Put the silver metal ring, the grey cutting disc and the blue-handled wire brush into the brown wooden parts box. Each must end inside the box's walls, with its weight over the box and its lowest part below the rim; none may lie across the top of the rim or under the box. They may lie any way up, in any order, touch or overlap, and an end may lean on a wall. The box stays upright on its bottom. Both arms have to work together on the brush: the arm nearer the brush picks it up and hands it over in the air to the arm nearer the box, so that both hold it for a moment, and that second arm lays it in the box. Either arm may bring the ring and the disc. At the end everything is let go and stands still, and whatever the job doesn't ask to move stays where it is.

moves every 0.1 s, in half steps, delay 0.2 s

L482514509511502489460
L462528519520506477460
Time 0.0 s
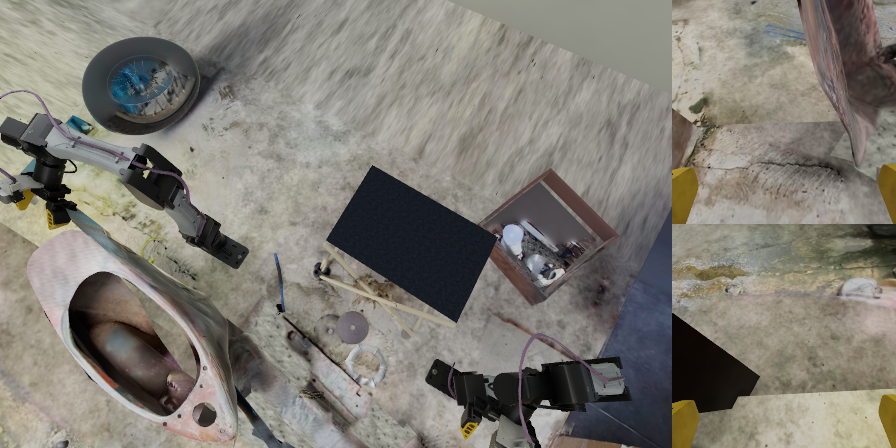C570 R326737342460556428414505551094 L579755219458556429414501551095

L429554539539510462469
L406574554553514454490
L389588569561516458495
L384592579566518465500
L384592586562516473500
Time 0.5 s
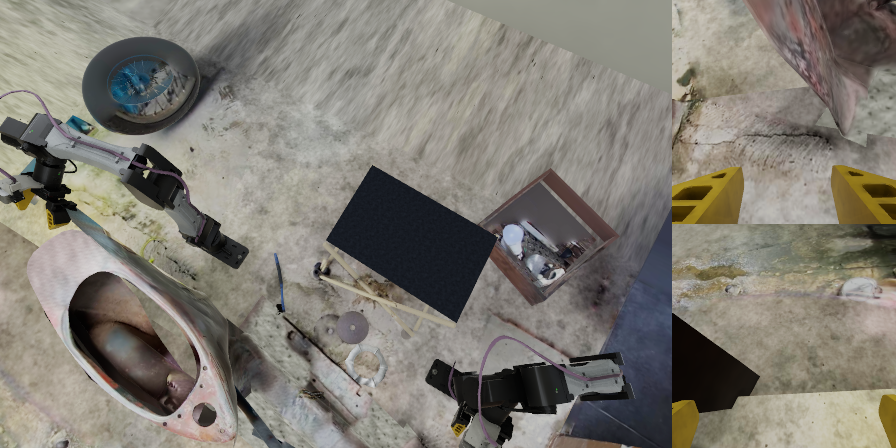C570 R326737342460556428414505551094 L571761223468573439417509555046

L385590590559516478500
L386588595551518481500
L387586599546520485500
L390586597541518488500
L395586593538516491500
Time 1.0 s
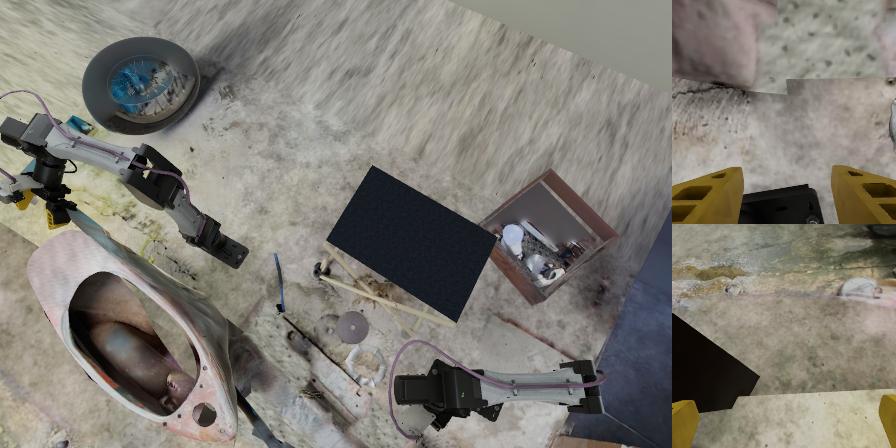C570 R326737342460556428414505551094 L547781239489596476428509569046

L412582580531514491500
L427574566526512495500
L448554544519508495500
L465542530515504496500
L479520519509504498500
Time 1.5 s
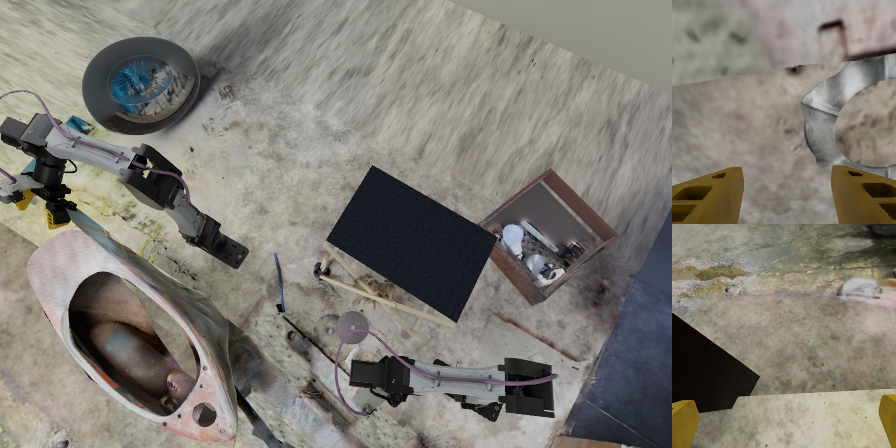C570 R326737342460556428414505551094 L531799254500600496437503577046

L489506511507504500500
L495496506
L498496504
L500496503
L500496503
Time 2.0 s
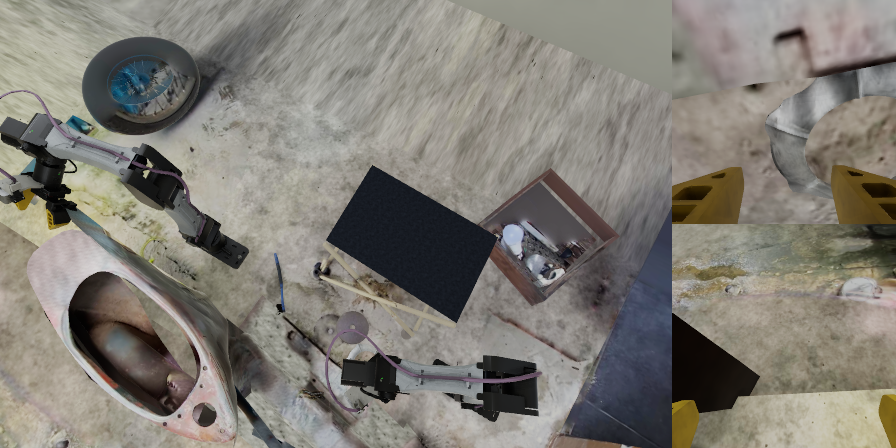C570 R326737342460556428414505551094 L528803257500600501437500578046

L501496502
L502496503
L504498502
L506498501
L506498501
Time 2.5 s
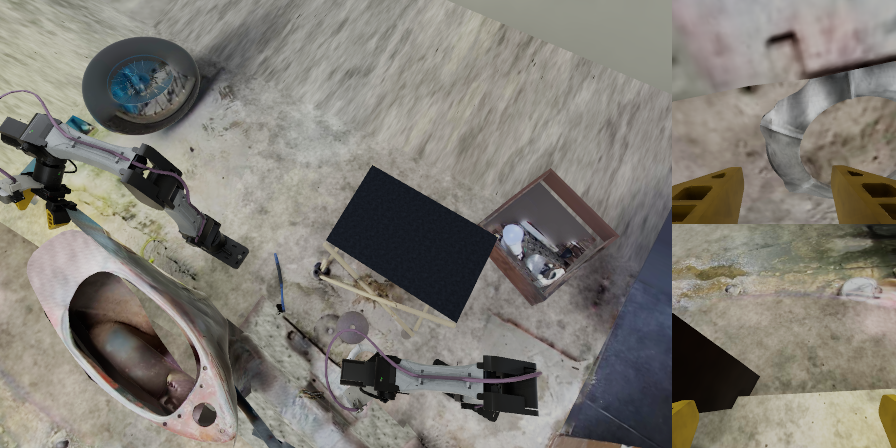C570 R326737342460556428414505551094 L527803257500600502438499578046

L506498501
L506498501
L506498501
L506498501
L507500500
L509500498
L510500500
L508500501
L508500501
L509500498
L509500498
L508500501
L508500501
L510500500
L512504499
L514510499
L516514501
L520520500
L520524500
L517528499
L513524500
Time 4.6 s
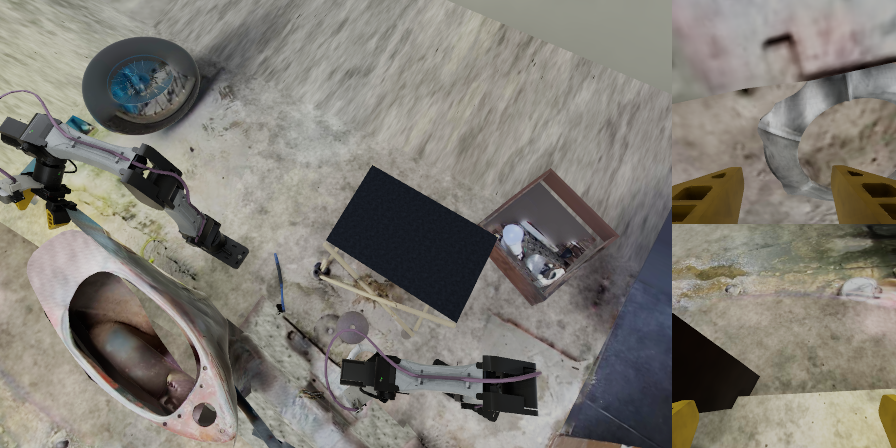C570 R326737342460556428414505551094 L527804257499600502438498579046

L513524500
L513524500
L514522499
L514524499
L513526500
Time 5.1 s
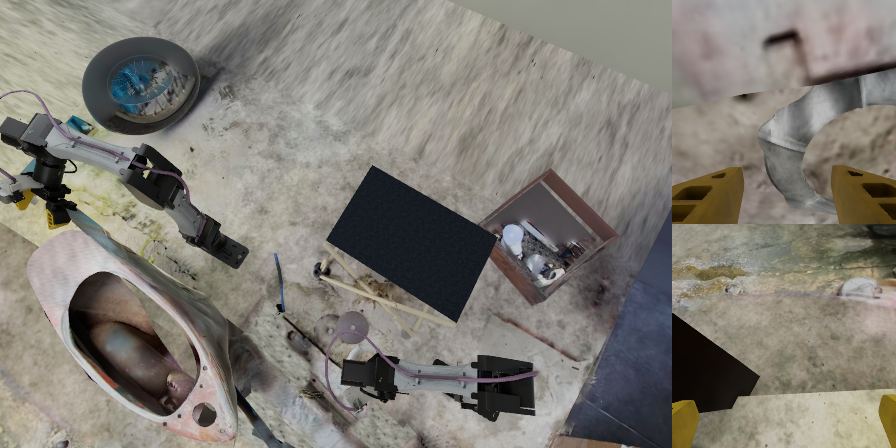C570 R326737342460556428414505551094 L527807257499600502438498579046

L513524500
L514524499
L513524500
L514522499
L514524499
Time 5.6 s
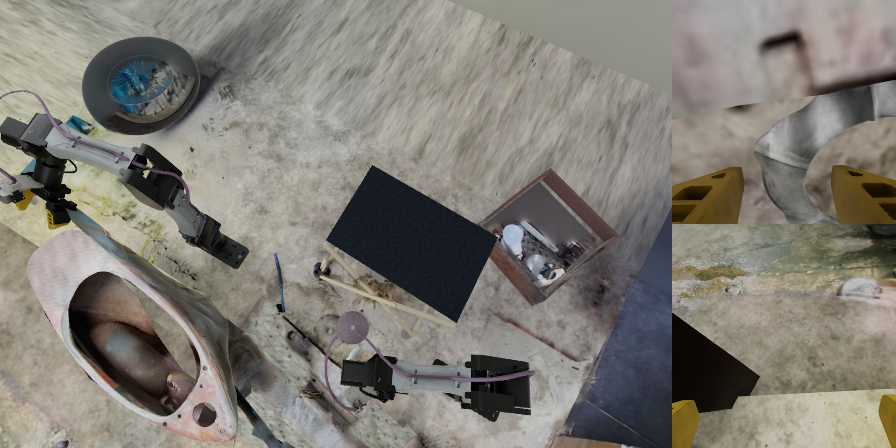C570 R326737342460556428414505551094 L527810257499600502438498579046

L500500500500500500500
L500500500
L500498500
hold
L498502501499500498485
L500506500499500496485
L500508500499500496469
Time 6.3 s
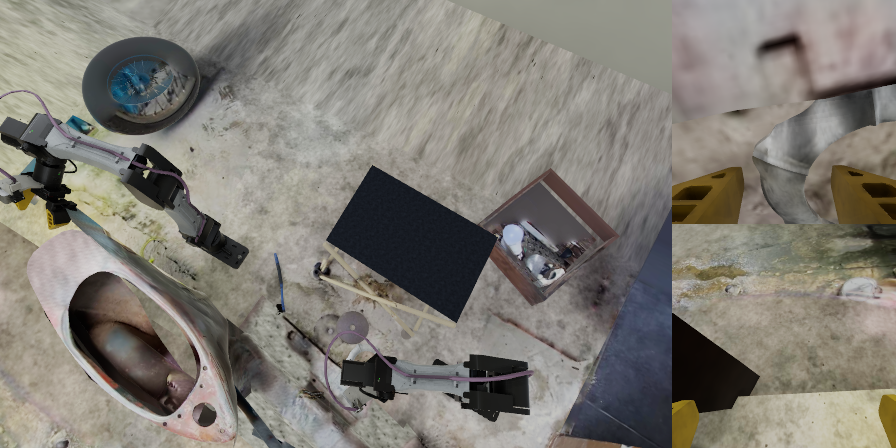C570 R326737342460556428414505551094 L527810257499600502438498579042

L500506500499500496476
L503506500500500497488
L504506499500500497489
L506506501500500497489
L506506501
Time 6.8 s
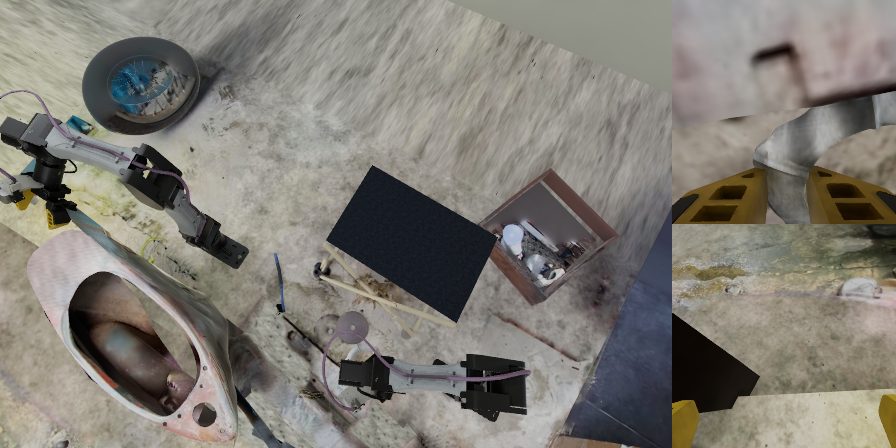C570 R326737342460556428414505551094 L526810257500600501438499579019

L506506501
L506506501
L506506501
L506506501
L506506501
L506506501
L506506501
L506506501
L509486498513502507490
L513466497526504518490
L528436491538508534490
L535410486542512546490
L551400481536512550490
L567406479530514550490
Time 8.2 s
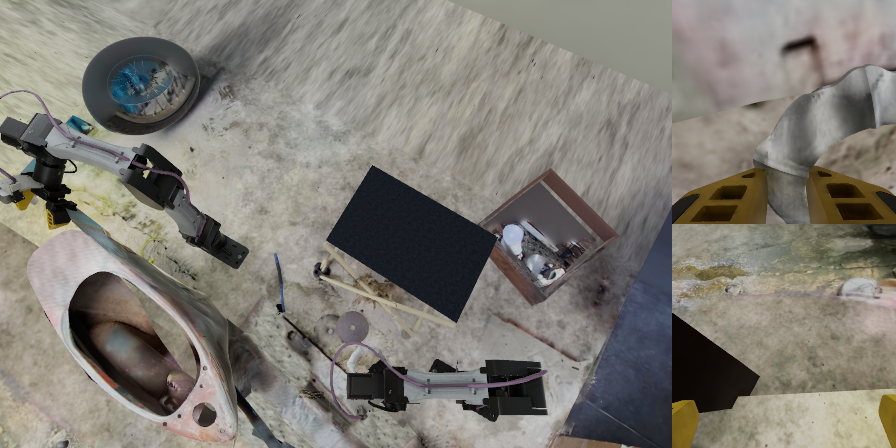C570 R326737342460556428414505551094 L528805254489599512438483577019

L588412468518500539490
L601416458510488530490
L606416454501474514490
L609412455498464501490
L613412457492458483490
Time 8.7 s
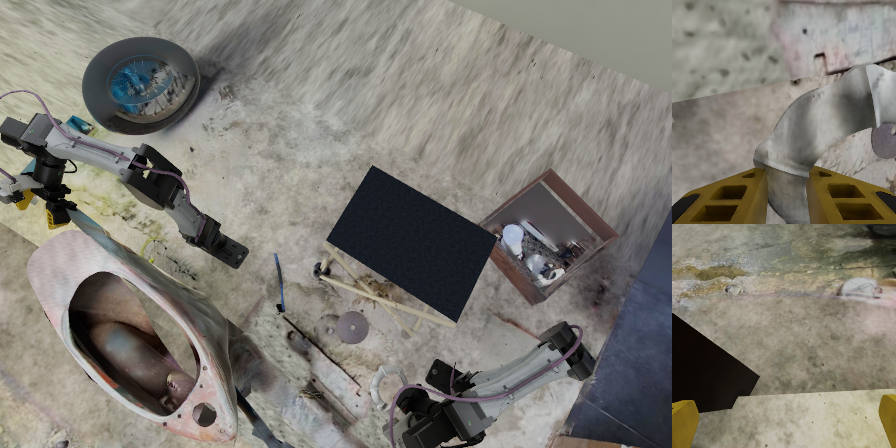C570 R326737342460556428414505551094 L541785241456588517439457566019

L622418459491452469490
L635430462488452449490
L647442458490448434490
L657452455493444425490
L665456452495440421490
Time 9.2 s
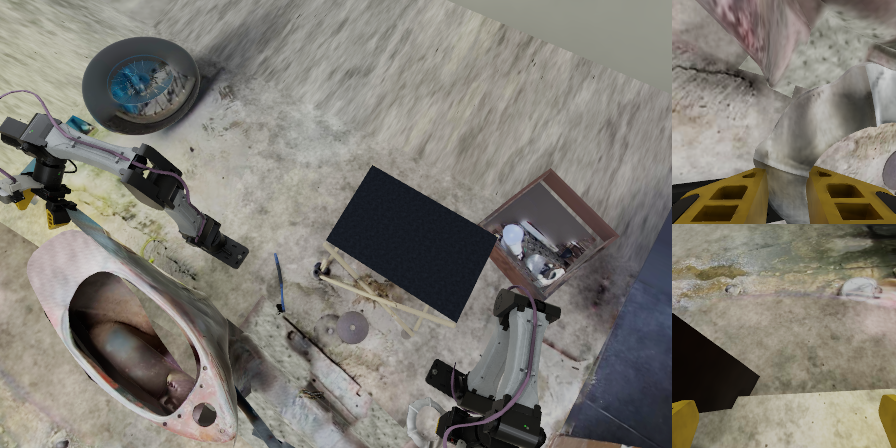C570 R326737342460556428414505551094 L563768226466594492412472539019

L665474469511430431490
L663488486523420447490
L644510521528410474490
L619520547526410495490
L592514574511408504490
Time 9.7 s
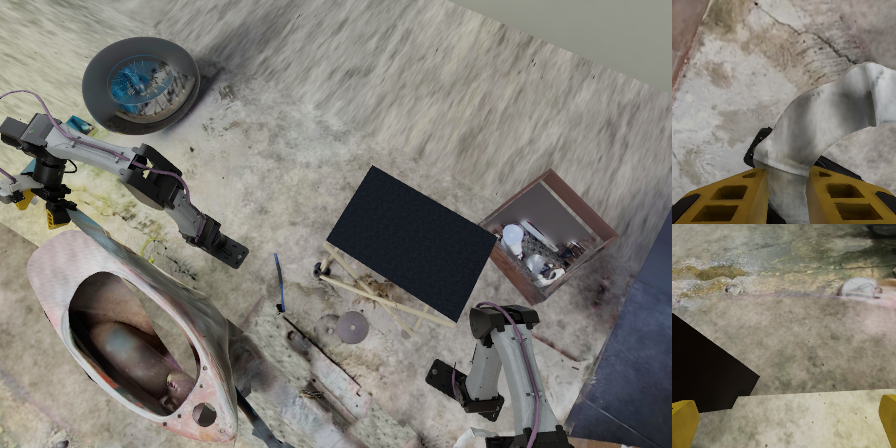C570 R326737342460556428414505551094 L592764216508599494401507492019

L574508590500410507490
L555502601494410502490
L545494604492410496490
L537492608494412492490
L537492610498412491490
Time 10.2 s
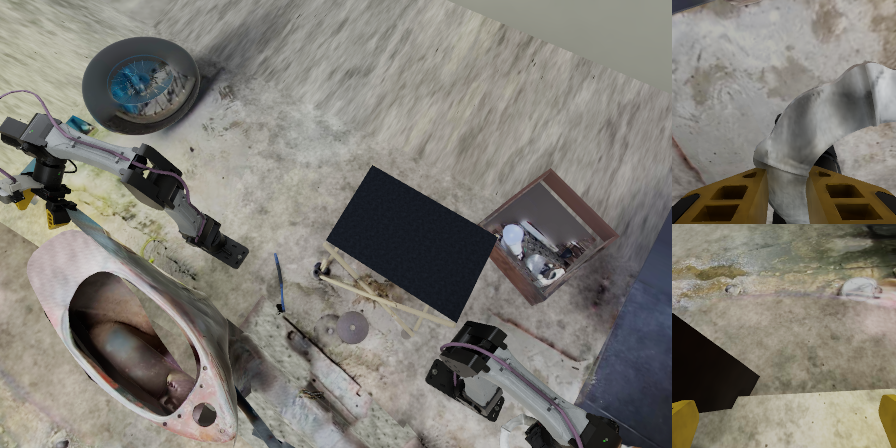C570 R326737342460556428414505551094 L614766231506600506430509429019

L543498618503412498490
L551500622506412501490
L559502633504416505490
L565504641505418506490
L565502651504422502490
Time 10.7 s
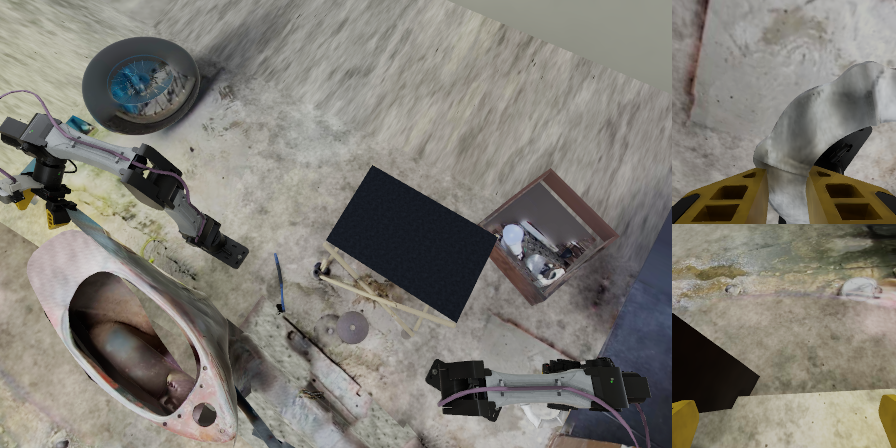C570 R326737342460556428414505551094 L623767255499600508492508401019

L561498652503426500490
L559496656504426495490
L559498656502426493490
L555500654504428489490
L555500654505428486490
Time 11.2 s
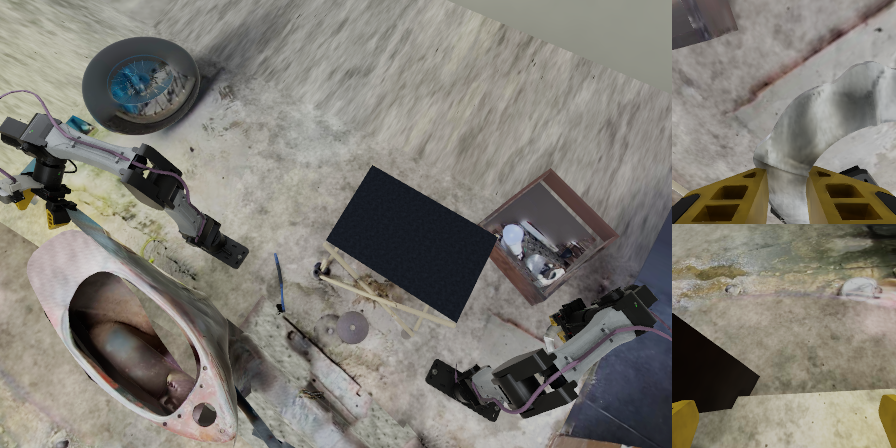C570 R326737342460556428414505551094 L636770287489599504544508411019

L551504652507428482490
L551506652508430481490
L548512652511432479490
L548516655514434479490
L542530654519438478490
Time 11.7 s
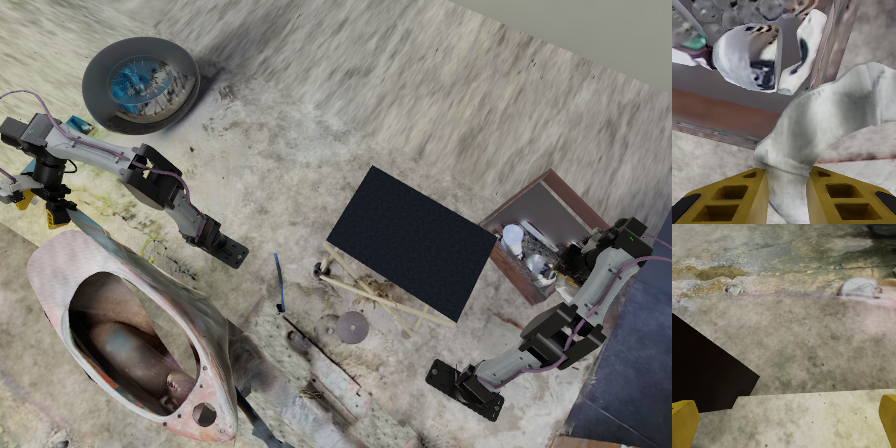C570 R326737342460556428414505551094 L648773321495600504579506440019

L539542654520442480490
L530570638519448485490
L526592629517454489490
L514606595511464494490
L509606574508472497490
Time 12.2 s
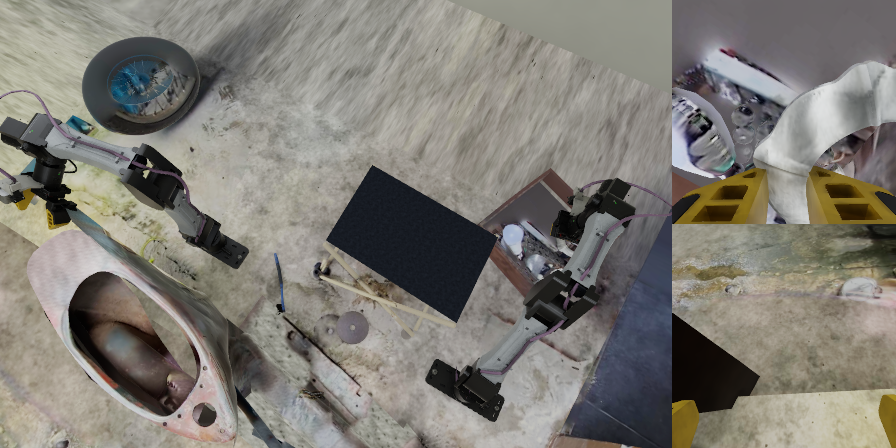C570 R326737342460556428414505551094 L656785351502599512596502471019

L503578550505482496490
L502556539504486495490
L502522529505490494490
L501516524506492498490
L499516518504494499490
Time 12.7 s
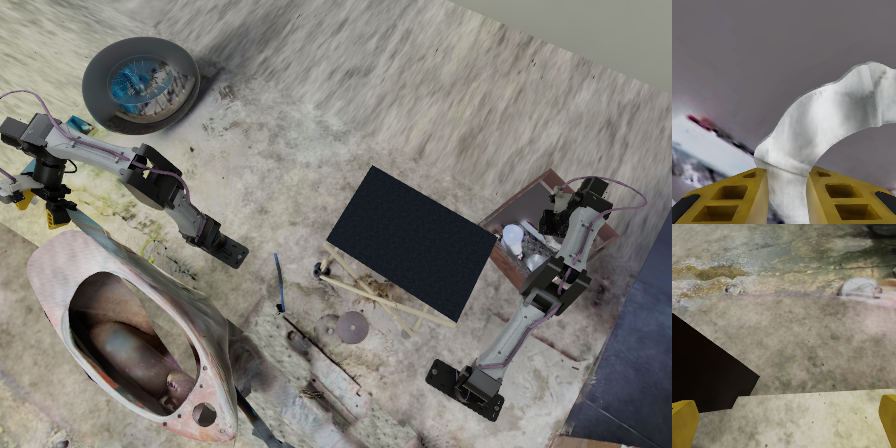C570 R326737342460556428414505551094 L657804360502599511599500483018

L497516515
L495516514
L495516514
L494516512
L494516512
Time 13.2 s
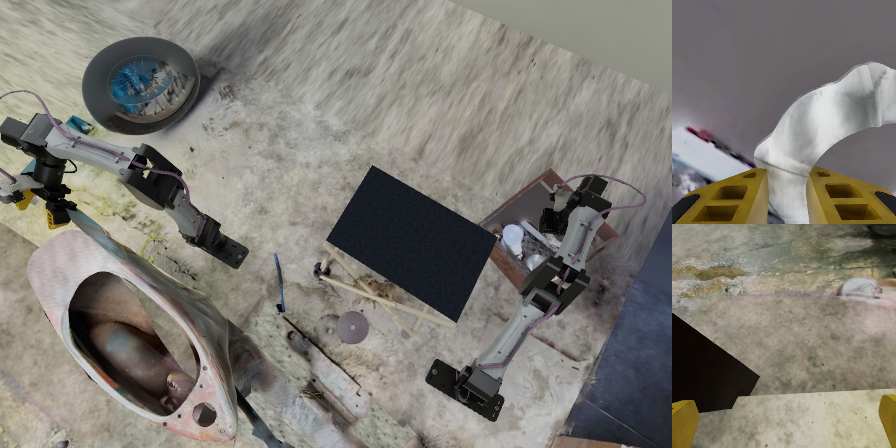C570 R326737342460556428414505551094 L658804362504599512599498484018

L494516512
L494516512
L494516512
L494514512
L494514509
L494510509
L493508508
L494506505
L494506505
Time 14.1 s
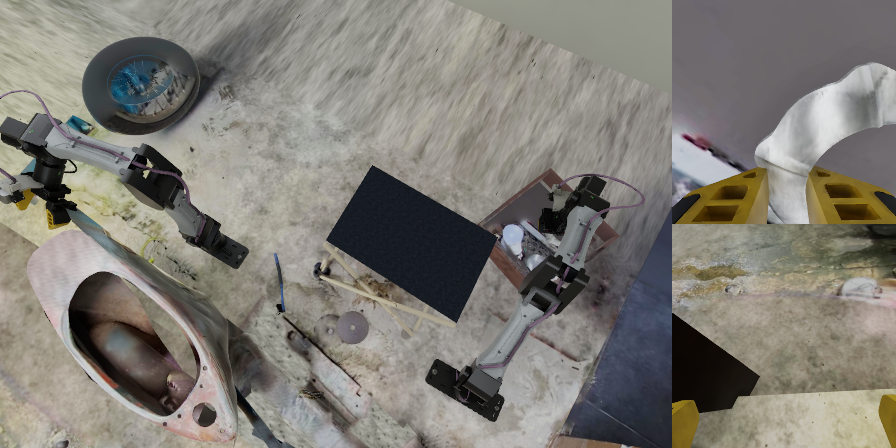C570 R326737342460556428414505551094 L658805362504599513599498485018

L494506505
L492506503
L492506503
L492506503
L492506503
L492506503
L493506500
L491506502
L491506502501500504523
L493506500501500504523
L492504499499500506516
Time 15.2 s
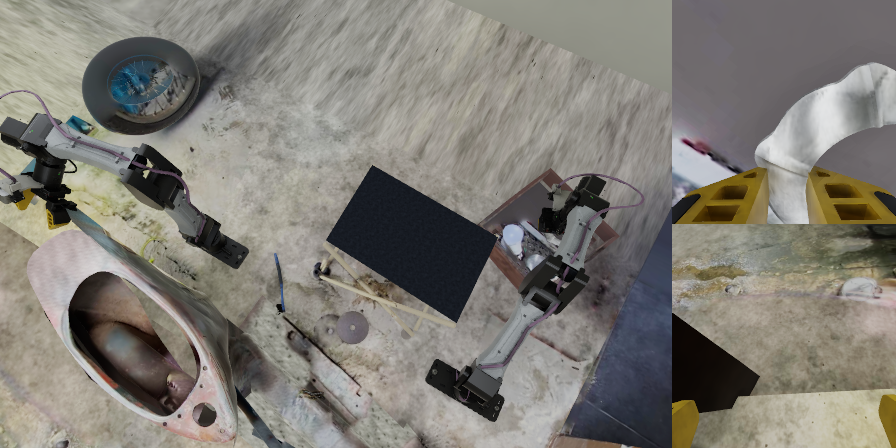C570 R326737342460556428414505551094 L658805363505599513599497486021

L492496496
L494490495
L492490493
L493490490
L493490490
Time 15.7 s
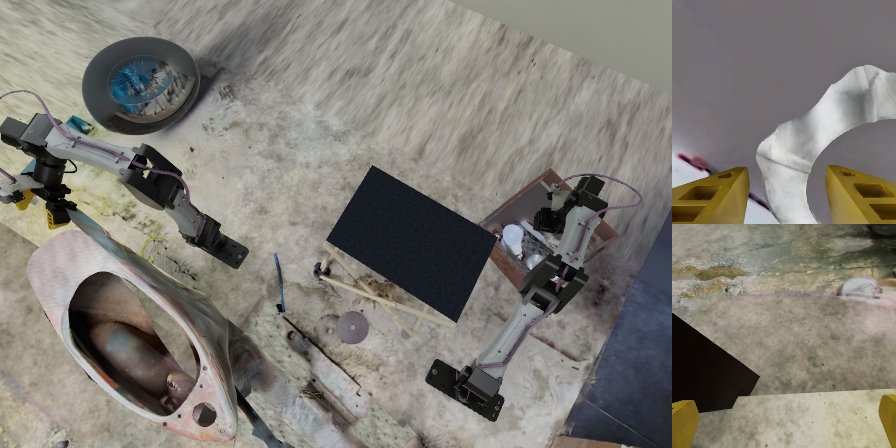C570 R326737342460556428414505551094 L658807364504599514599498486040

L493490490
L493490490
L493490490
L493490490
L494490492
L495490494
L495490494
L494490495
L495490494
L495490494
L495490494
L495490494
L495490494
L496490495
L498490497
L499490498
L500490500
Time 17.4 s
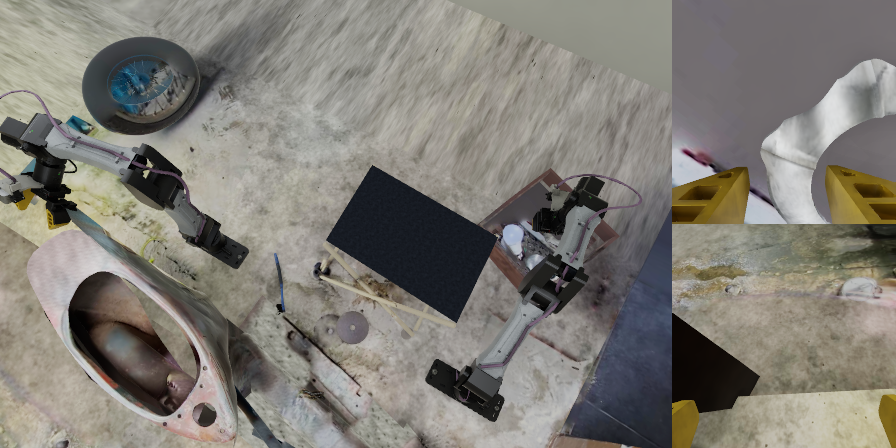C570 R326737342460556428414505551094 L658807364502599514599500486040

L499490498
L502490499
L502492499
L500492500
L500492500
L500492500
L505466496508522504500
L508442494514544509500
L514400459519570515500
L518356428521588517500
L525330388519590515500
L526328367516586511500
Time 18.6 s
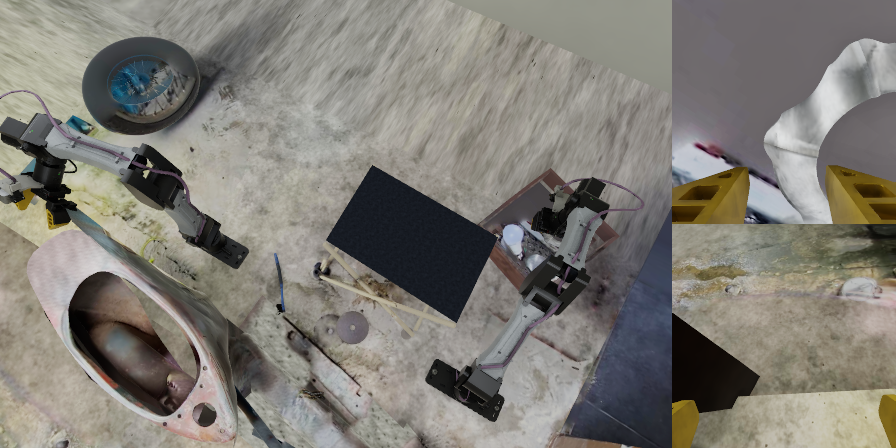C570 R326737342460556428414505551094 L656804360498599514595506469040

L501366346507574515500
L478402336499562518500
L450438329494552522500
L435454326494548522500
L422464328497544522500
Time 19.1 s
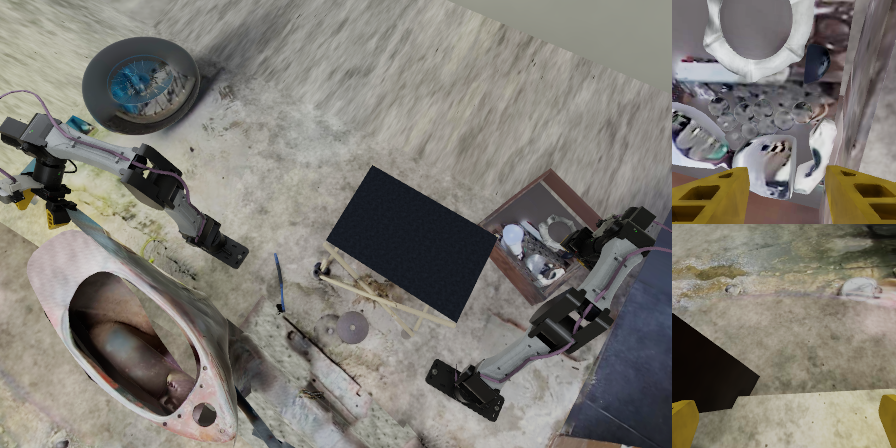C570 R326737342460556428414505551094 L660780335499598521571515432040

L415470333500542520500
L410478340506542518500
L404486342511544517500
L402492346515548513500
L400494350516550511500
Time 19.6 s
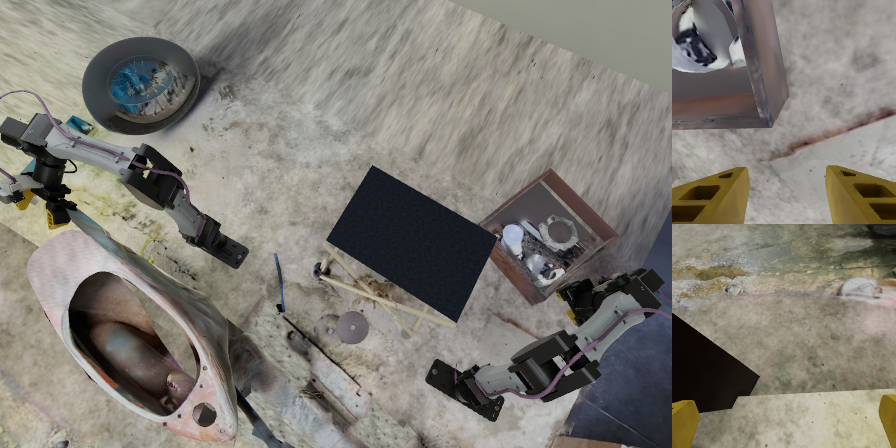C570 R326737342460556428414505551094 L644776297489597520543523412040

L397500355514552505500
L395504359512554503500
L395512369506558505500
L396518381504558509500
L402522399505556514500
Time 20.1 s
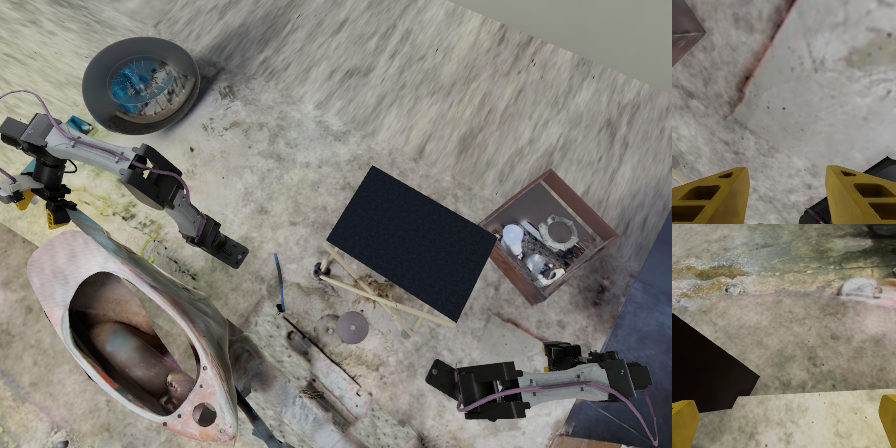C570 R326737342460556428414505551094 L627776263496595531501531405040

L408524406509556516500
L414520420509556511500
L414516427508558507500
L413510446499562498500
L414504460492568493500
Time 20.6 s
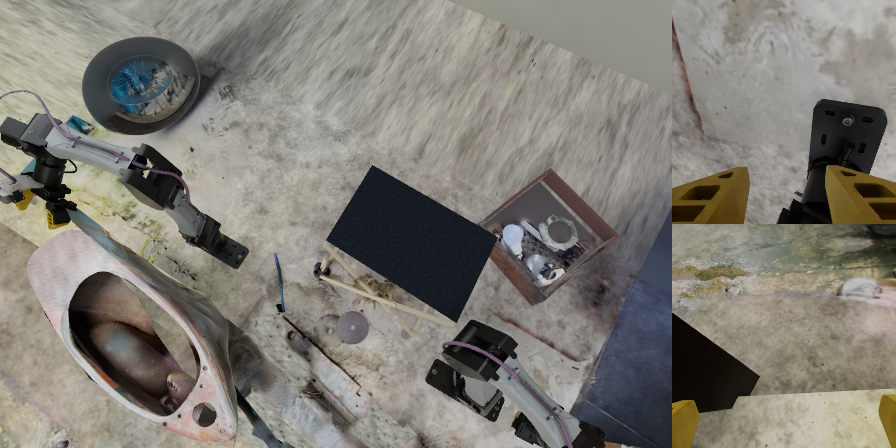C570 R326737342460556428414505551094 L611780239510593534451535420040

L416500479480574493500
L421498490474578495500
L423498501475584504500
L425500507480588507500
L422500517492594509540
